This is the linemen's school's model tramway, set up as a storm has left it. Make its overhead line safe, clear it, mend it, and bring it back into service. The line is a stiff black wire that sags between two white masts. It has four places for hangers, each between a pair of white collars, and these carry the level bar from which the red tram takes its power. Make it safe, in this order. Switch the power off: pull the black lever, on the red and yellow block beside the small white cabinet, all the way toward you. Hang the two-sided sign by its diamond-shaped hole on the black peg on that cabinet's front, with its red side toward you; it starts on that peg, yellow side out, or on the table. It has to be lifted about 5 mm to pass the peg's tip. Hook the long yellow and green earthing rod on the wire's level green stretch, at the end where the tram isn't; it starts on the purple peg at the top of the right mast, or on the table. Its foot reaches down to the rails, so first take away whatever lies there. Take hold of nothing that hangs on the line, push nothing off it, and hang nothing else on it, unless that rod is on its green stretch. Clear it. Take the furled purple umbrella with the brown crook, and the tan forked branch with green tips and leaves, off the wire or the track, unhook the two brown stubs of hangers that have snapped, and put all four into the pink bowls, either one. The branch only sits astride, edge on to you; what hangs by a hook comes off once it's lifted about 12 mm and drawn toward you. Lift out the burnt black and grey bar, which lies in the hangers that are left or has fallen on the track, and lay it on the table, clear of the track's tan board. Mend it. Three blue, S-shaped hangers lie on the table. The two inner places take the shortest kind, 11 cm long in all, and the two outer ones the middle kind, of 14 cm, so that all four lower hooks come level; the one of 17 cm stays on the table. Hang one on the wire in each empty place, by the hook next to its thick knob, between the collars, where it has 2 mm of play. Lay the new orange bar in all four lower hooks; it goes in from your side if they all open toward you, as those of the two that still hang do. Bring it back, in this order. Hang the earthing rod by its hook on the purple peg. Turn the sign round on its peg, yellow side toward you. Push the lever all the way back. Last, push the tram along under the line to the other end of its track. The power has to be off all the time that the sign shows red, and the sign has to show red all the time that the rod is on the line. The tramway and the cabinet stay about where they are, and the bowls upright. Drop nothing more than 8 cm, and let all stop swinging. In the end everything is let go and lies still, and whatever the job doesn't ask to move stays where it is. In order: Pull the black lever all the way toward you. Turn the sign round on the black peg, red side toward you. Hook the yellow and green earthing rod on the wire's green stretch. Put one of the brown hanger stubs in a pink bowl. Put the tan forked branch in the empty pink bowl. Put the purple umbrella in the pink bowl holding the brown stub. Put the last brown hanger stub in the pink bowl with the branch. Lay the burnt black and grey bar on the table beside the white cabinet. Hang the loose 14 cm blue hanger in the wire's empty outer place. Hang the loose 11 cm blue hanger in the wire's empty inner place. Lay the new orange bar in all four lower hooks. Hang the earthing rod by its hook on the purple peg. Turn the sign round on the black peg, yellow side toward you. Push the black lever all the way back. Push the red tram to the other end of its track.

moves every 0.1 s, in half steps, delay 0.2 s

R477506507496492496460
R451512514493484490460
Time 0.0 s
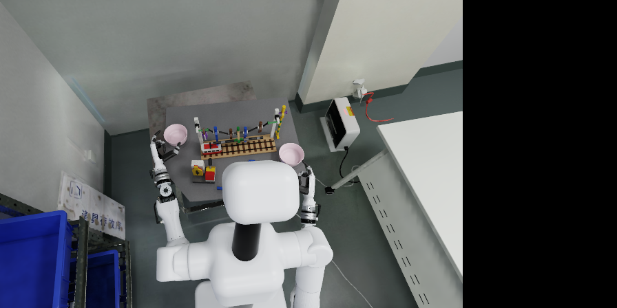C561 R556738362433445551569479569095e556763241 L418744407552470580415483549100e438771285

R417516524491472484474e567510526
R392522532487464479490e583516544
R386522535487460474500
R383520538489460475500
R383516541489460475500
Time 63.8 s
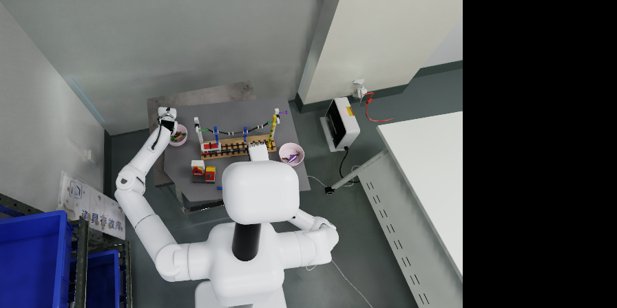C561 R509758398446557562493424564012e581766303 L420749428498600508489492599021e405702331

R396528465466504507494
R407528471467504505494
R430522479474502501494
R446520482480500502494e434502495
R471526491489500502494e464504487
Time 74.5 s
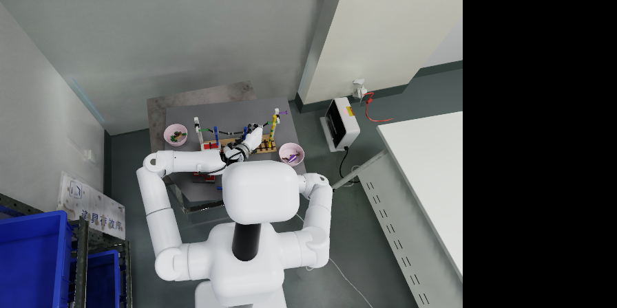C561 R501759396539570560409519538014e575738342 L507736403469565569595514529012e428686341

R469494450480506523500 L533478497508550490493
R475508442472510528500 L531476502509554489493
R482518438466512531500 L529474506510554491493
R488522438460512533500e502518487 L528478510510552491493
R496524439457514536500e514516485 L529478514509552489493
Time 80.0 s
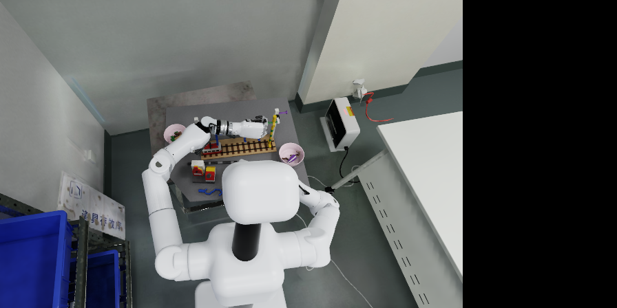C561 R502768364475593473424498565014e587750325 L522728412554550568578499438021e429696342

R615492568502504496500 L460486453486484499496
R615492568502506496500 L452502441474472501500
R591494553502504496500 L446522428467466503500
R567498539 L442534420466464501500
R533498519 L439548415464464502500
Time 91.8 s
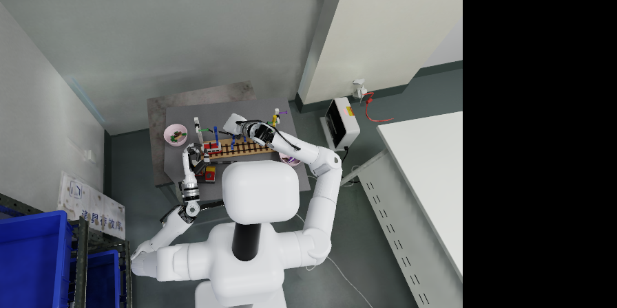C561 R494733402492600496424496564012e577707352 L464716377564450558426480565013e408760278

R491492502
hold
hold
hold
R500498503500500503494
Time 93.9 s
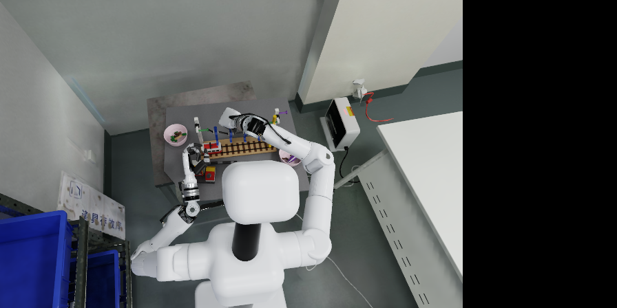C561 R491734410498600500421498561012e571705354 L464716377564450558426480565014e408760278

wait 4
R500500500
hold
hold
hold
R500500500500500500522
R500500500500500500522
R500484500500500500511
R500470500
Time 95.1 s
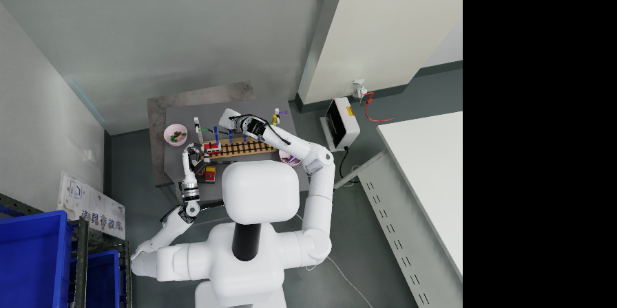C561 R491735410498600500421498561017e571705354 L464716377564450558426480565014e408760278

R501456499501502501500
R503452497500504503500
R514466485497512508500
R527484473496522514500
R548516454493528517500
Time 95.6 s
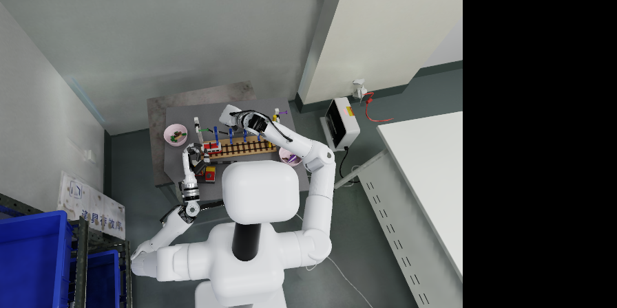C561 R492727409496600499423497564023e572703354 L464716377564450558426480565014e408760278

R565538444490534519500
R581564435488538519500
R587580430486538521500
R590594430485538522500
R593600433483540520500
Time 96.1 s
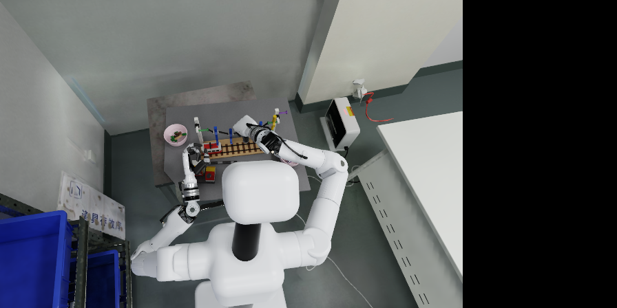C561 R505733395477597496446490584023e585711348 L464716377564450558426480565014e408760278

R591600437483540518500
R585596439483538518500e563574414
R566586448485534516500e535590420
R551594446481530512500
R529578455482524510500
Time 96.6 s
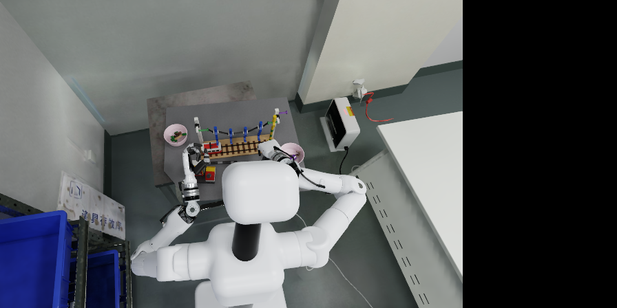C561 R526753382457590500481491598023e602727331 L464716377564450558426480565014e408760278

R513570461484520509500
R499560472488512505500
R488556478490506504500
R493532490e480540475
R496512496e487526482
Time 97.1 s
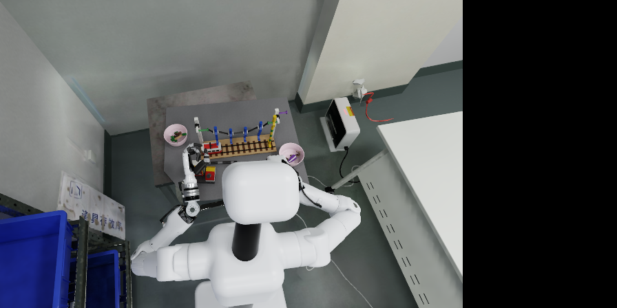C561 R532769375450587500500500600023e602744318 L464716377564450558426480565014e408760278

R493508493
R497502497
hold
hold
R497510500
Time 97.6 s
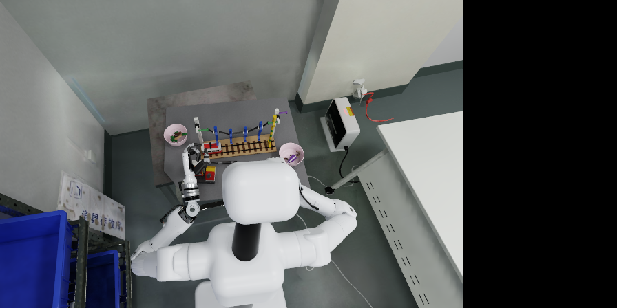C561 R532771374450586499501501600023e599749315 L464716377564450558426480565014e408760278

R496518498
R496522498500498500500e479536471
R494522500e472544466
R488524489499500501494
R493510495499500501494
R497502500500500500477
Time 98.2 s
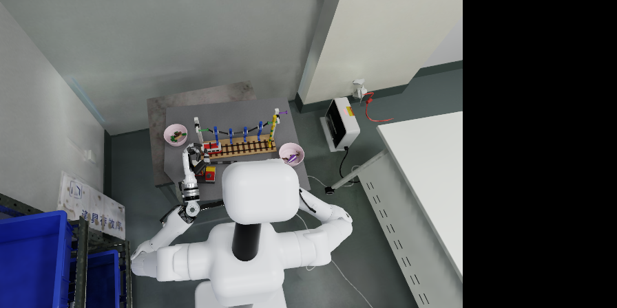C561 R531775374450587500500500600023e596755311 L464716377564450558426480565014e408760278

R499502499500500500479e476528479
R499502499500500500494e476526479
R491510490497498503494
R503500500499500501494
hold
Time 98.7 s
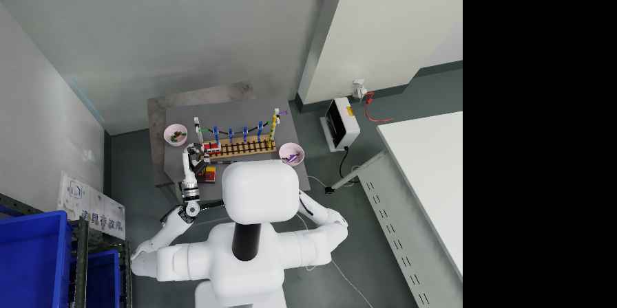C561 R530776374450587500500500600012e592758308 L464716377564450558426480565014e408760278

R504500502
R504500502
hold
hold
hold
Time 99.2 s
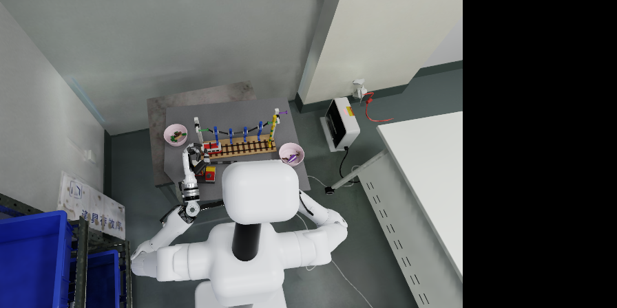C561 R530776374449586499500501600012e592759308 L464716377564450558426480565014e408760278

hold
R499486499
R497470497
R494456505508500500494
R494448514515500502494e477510507
R486454521524498506494e472524487
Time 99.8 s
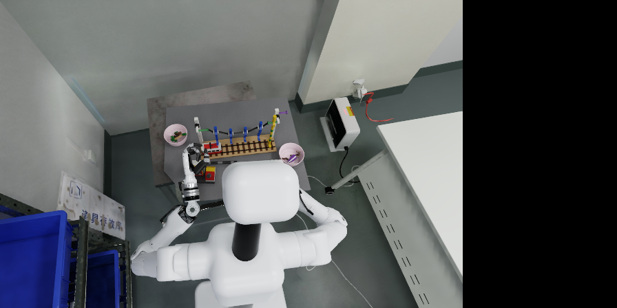C561 R531773373450587499500502600012e592758309 L464716377564450558426480565014e408760278

R475466523529496509494
R473472533536498508494
R472472544546500507494
R467478544549500507494e467540430
R467482544552500507494e460540426
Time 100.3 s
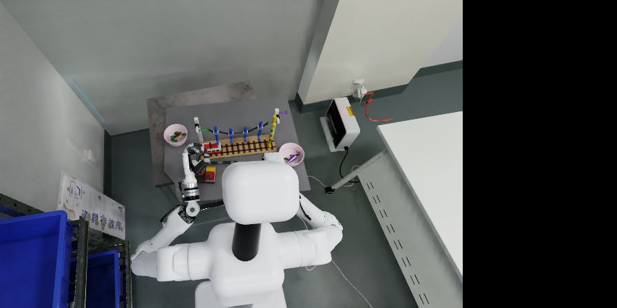C561 R527762381447581523500473596012e587763305 L464716377564450558426480565014e408760278

R462486542552500510494
R465490542551502508494
R469490549549502507494
R469488555549502507494
R476488548541502506494
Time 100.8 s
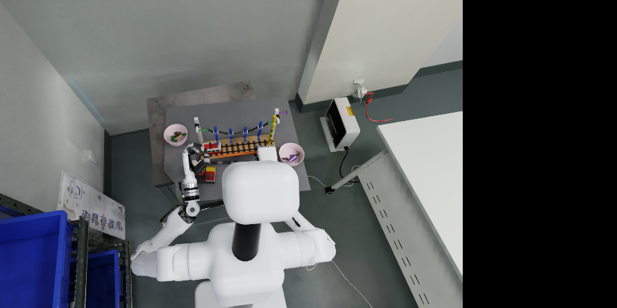C561 R519756395443557559503430571012e580770292 L464716377564450558426480565014e408760278

R481492539529500506494
R490490522515500502494
R497492508
R499488501
R499490501
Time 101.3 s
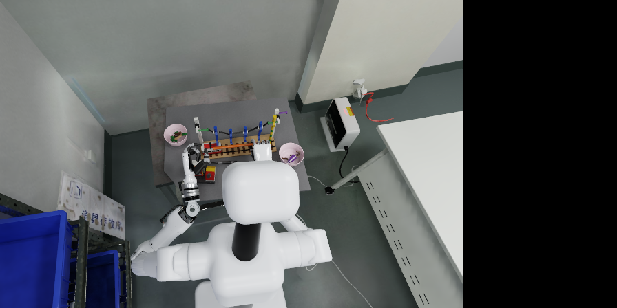C561 R514755404442538572506414551012e573772293 L464716377564450558426480565014e408760278

R500490500
R500490500
R500492500
R500494500
hold
hold
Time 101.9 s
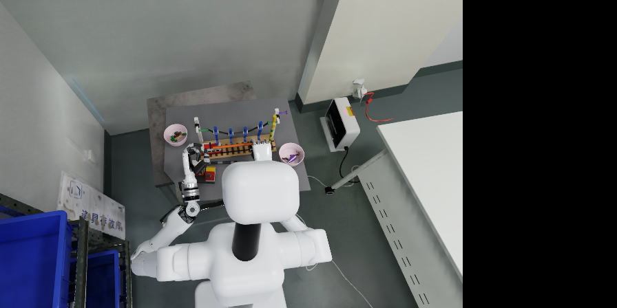C561 R514754404441538572506414550012e573772293 L464716377564450558426480565014e408760278

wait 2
R500500506
R499500511
R499502517
R498500510
R498500510
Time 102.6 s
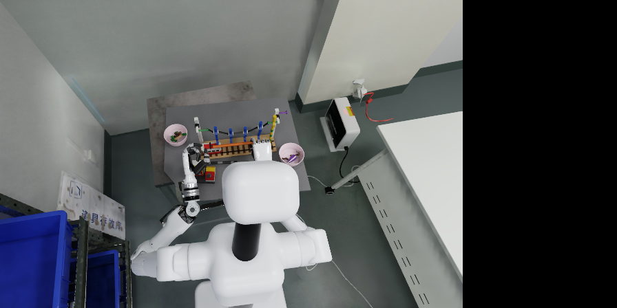C561 R514754405442537572507413550012e573772294 L464716377564450558426480565014e408760278

R498502513
R498502515
R498500510
R498500510501498501494
R498502513
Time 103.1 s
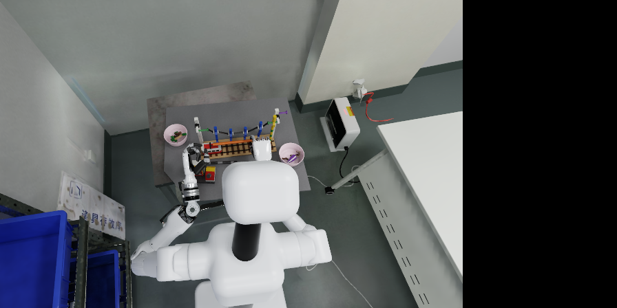C561 R514754408442537572507413550012e572771297 L464716377564450558426480565014e408760278

R499504514
R498506510
R498512507
R498514507
R498514507
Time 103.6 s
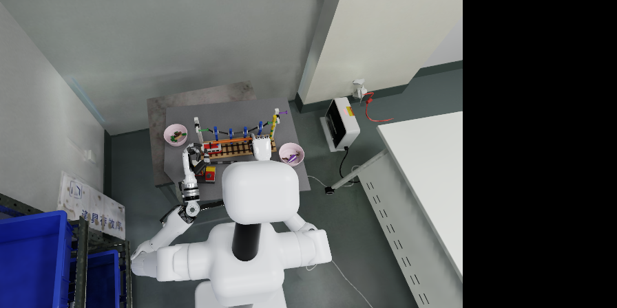C561 R514754410441536572507413549012e571771298 L464716377564450558426480565014e408760278

R498510504
R500506503
hold
hold
hold
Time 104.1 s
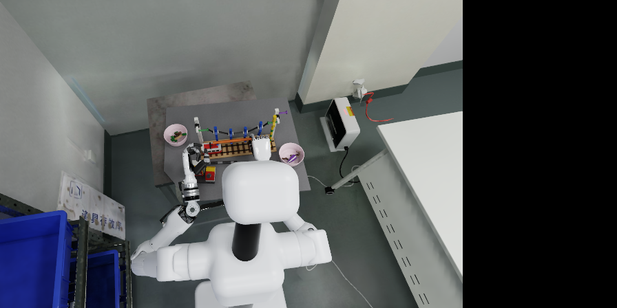C561 R514756411441536572507413549012e570771298 L464716377564450558426480565014e408760278

R500502500499500501522
R500502500500500500522
R509496489500500500509
R518490478
R527484465494500500505
R532480455492498500505
R533462456484496501500
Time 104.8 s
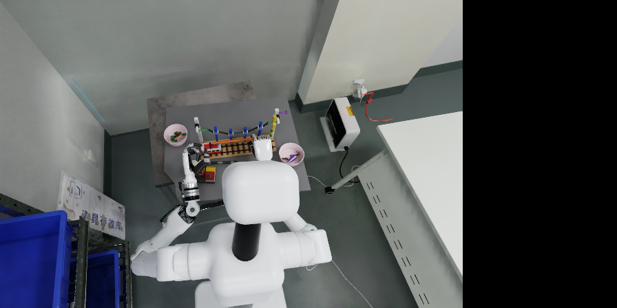C561 R515754409440536572507413550022e573771297 L464716377564450558426480565014e408760278

R533454462476494500500
R535434474474492501500
R538424482473490500500
R539410492474490501500
R538408501474490501500
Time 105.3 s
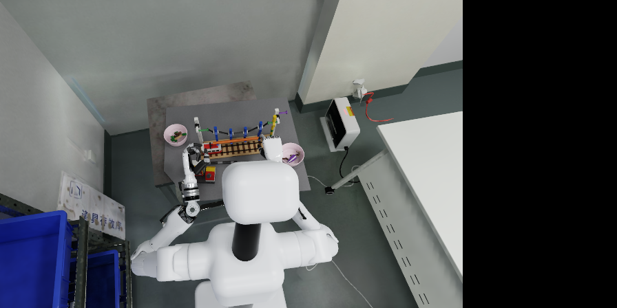C561 R524744400436549559506426567024e585766297 L464716377564450558426480565014e408760278

R539406508474490501500
R542404514473492500500
R544410522472492501500e520418597
R545412529471492504500e515412589
R539432535470492503500
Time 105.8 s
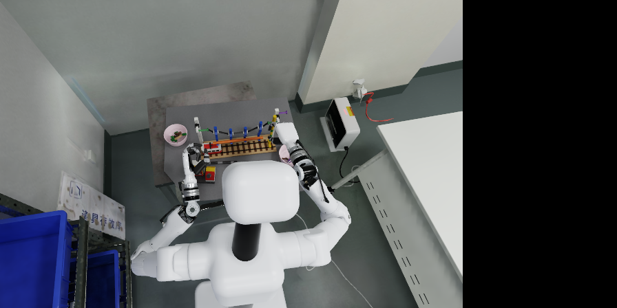C561 R534725400430562535500451587024e595751317 L464716377564450558426480565014e408760278

R543440539470494503500
R539458543469494504500
R531474547469492504500
R519492542469492504500
R511502539470494505500e493438534
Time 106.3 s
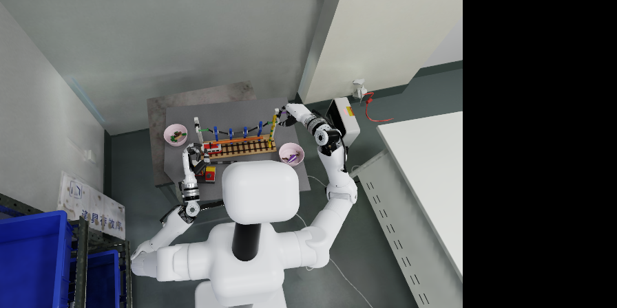C561 R543715409426566508493481598024e597732334 L464716377564450558426480565014e408760278

R490510522480494505500e498460518
R488510514491500502500
R489508502
R494504500
hold
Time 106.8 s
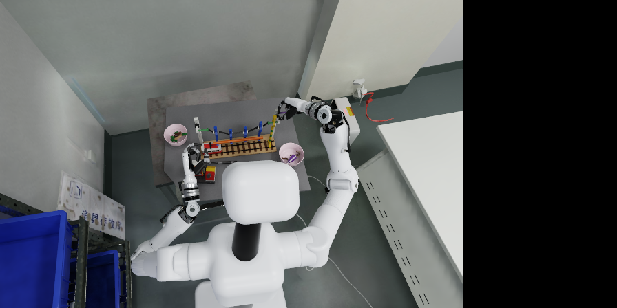C561 R543717415424564491489500599024e595722340 L464716377564450558426480565014e408760278

hold
R492508500
R486514499
R482518498
R483516496
R489510497499500499495e510494496
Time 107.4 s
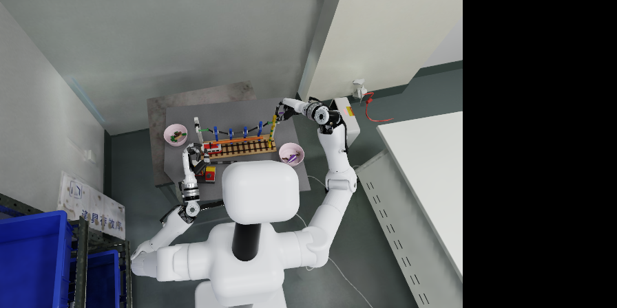C561 R541719415424564492489500599024e594723340 L464716377564450558426480565014e408760278

R494506500499500499495e513490496
R507494502501502499476
R504496502500500500477
R501500499500500500493
R501500499500500500493
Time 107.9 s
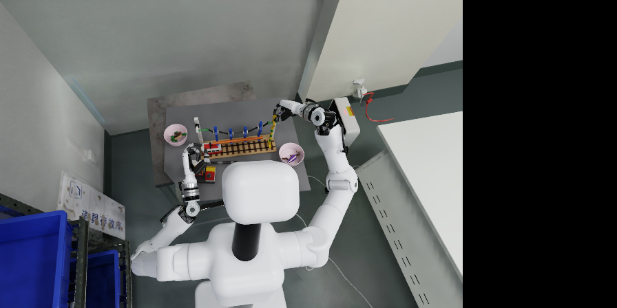C561 R538721415424564491489501599013e595723340 L464716377564450558426480565014e408760278

R500502500500500500493
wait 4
R500492500
R500484500
R500478500
R500478500
R501486489
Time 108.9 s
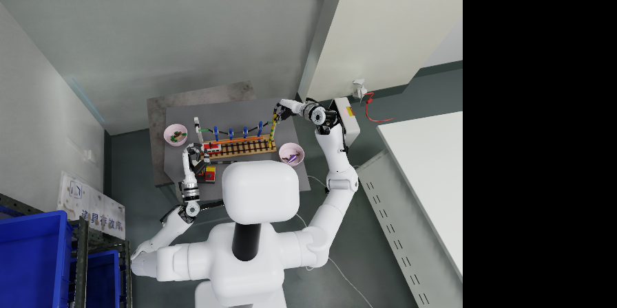C561 R539719415424564491489501599013e595722340 L464716377564450558426480565014e408760278

R503494476e523494484
R506498468e531496478
R516496470504502499493
R521482476510504502493
R525474480512504505493
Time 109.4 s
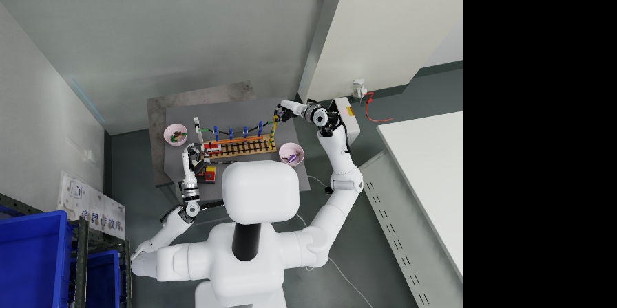C561 R539717410424564491488500599013e598720338 L464716377564450558426480565014e408760278

R535472488511502503493
R540474491511502501493
R541480504510502499493
R539490513506502497493
R531504529500502497493e506484500
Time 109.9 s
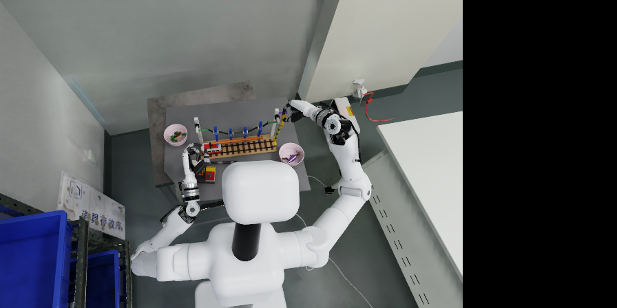C561 R546709407422562499491489599013e604721333 L464716377564450558426480565014e408760278

R523510538496500496493e498482510
R512518549492498497493
R498524555487496498493
R486528547486496499493
R481520539487496501493
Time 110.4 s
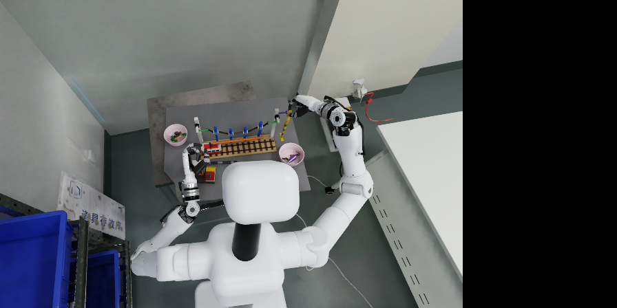C561 R553713416424565496490494599013e604718334 L464716377564450558426480565015e408760278

R485508519493496501493
R491494505
R497494500
hold
hold
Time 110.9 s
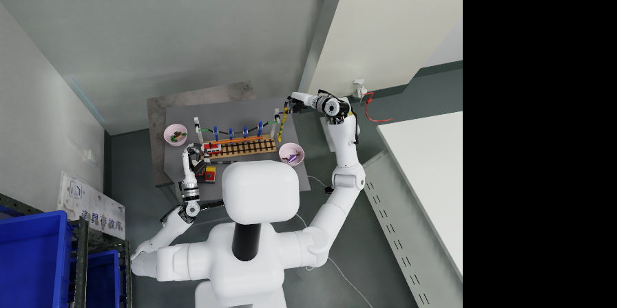C561 R551718422424564490488501599013e598716340 L464716377564450558426480565015e408760278

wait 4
R500500506
R499500511
R496500514503500500493
R496500514
R498502515
R498502515
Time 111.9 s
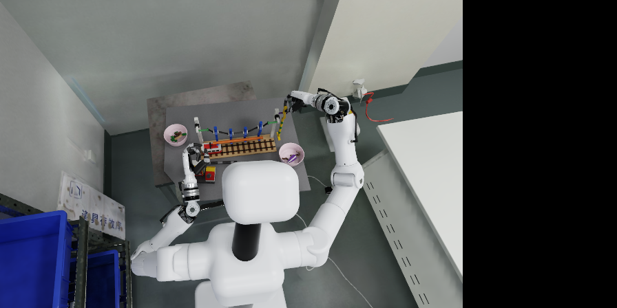C561 R550717424424564490487500599013e596715341 L463716377564450558426480565015e408760278

R496500514
R496500514
R498498513501502499493
R498504507
R500510503
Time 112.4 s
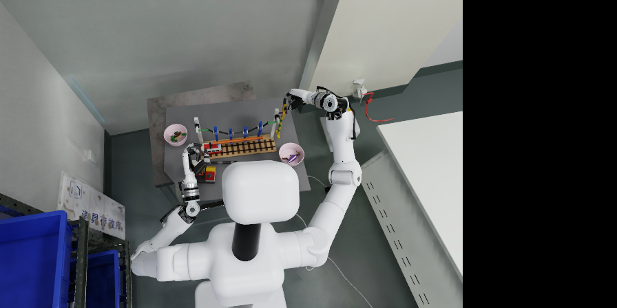C561 R550718427424564491488500599013e595714342 L463716377564450558426480565015e408760278

R500514500
R500516500
R501516501
R501514501
R501508501
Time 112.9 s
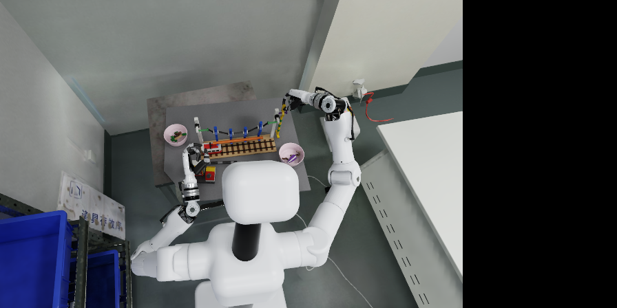C561 R549720428424565491488499599013e594715342 L463716377564450558426480565015e408760278

hold
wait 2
R501500499501500501522 L493508498495506510508
R501500499500500500522 L486516496489510518508
R513492502500500500510 L472526493483516532505
R521482503 L466534493478522541500
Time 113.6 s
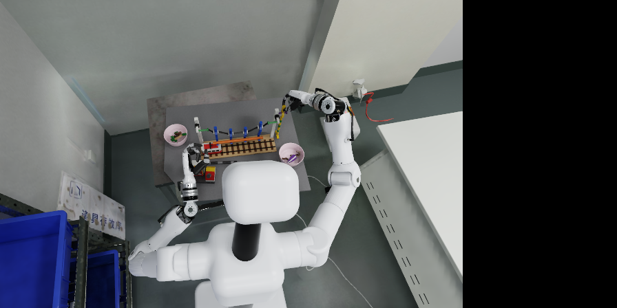C561 R549721428424564491488499599018e595716342 L463717377568454557429479567017e404757277

R530470500 L458536492475524547500
R536464498504500504500 L459536491473524548500
R525466489508500512500 L458536492475524550500
R517478480508502515500 L459536494476524548500
R507496472505502514500 L459534496475524547500
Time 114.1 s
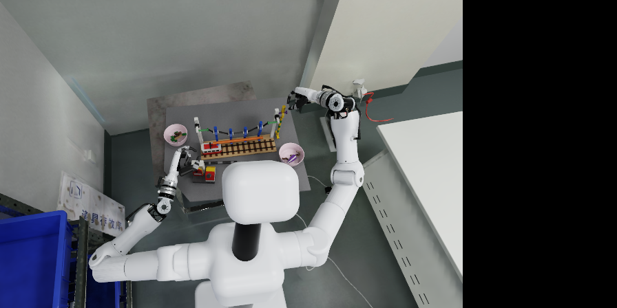C561 R555715428422563492487497599024e597714341 L455727375589496545455475586019e382732272

R500504467505502514500 L459534496475524547500
R493512466508502515500 L462532499476524545500
R489520464508500515500 L467532500476524545500
R480534459503500516500 L482532500479524543500
R473538455505500517500 L494530503481524541500
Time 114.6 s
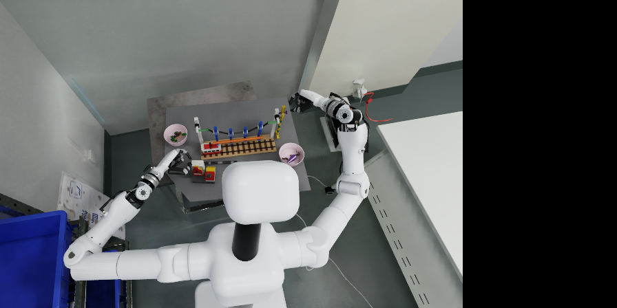C561 R554711421414550498490486598024e602723333 L447738372589542517487487598019e376711274

R456554442509500522500 L515526502486516526500
R441568432508500527500 L529518506495508512500
R424586418507496529500 L521514503
R417586413507496532500 L511502501
R415582412508496533500
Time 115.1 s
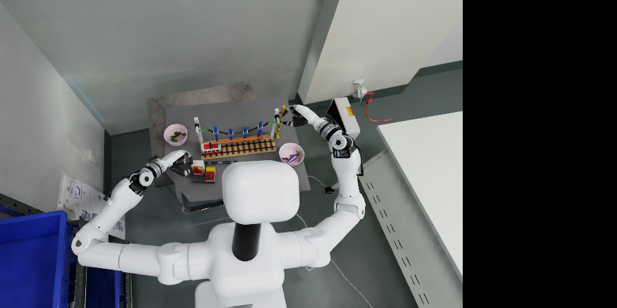C561 R545717408405531505495472596024e602742318 L448747372576565497504499600019e377713283

R418576415509498534500
R437560433506498527500
R453548448503500521500
R477522475502500511500
R491512490
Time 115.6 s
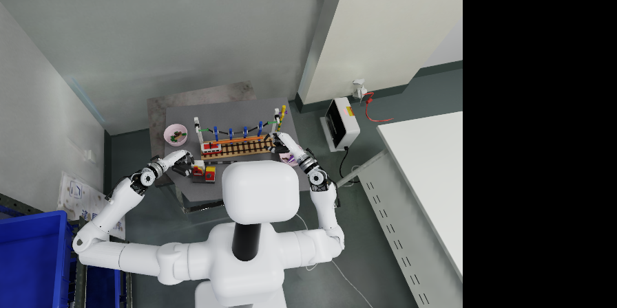C561 R527732390400507505502461592024e589765295 L449747372576565497504499600019e377714284

hold
hold
L506506500
L513512499
L517514498
L517514498501502501500
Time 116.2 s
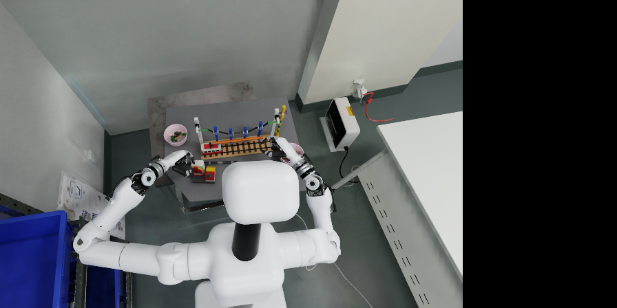C561 R525734387400503505503461592024e585768290 L450747372576565497504499600019e378714285

L510510499501500501496
L504504499
L501502499499500499481
L501502499499500499481
L500502500500500500494
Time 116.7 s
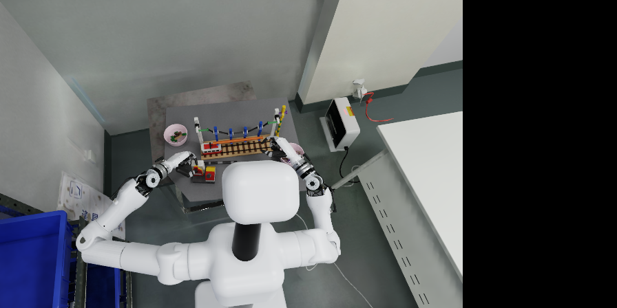C561 R525734387400503505503461592024e585768290 L452750372575566498504499600015e378716286

L500500500500500500495
L500498500500500500495
L500494500
L500494500
L500494500
L500496500
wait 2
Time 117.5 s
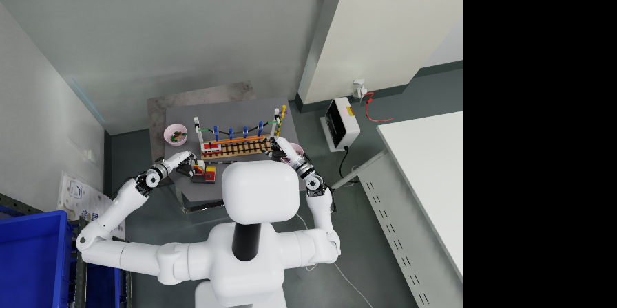C561 R525734387400503505503461592024e585768290 L453749372575566497505499600010e378716286

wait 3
L499498499
L499496499
L497498494
L499500490
L499502487
L499502487
L499502487
